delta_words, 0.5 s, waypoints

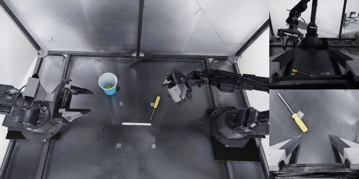R 164 687 313, -50 86 11, -52 -41 75, 49. L -145 514 191, 100 -4 -2, -2 -3 -100, 57. Camera 839, 2 91 42, 100 -2 0

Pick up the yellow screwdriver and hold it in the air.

R left 15 down 64 away 11 tipnear 9 ccw 27 tipright 21 close 1
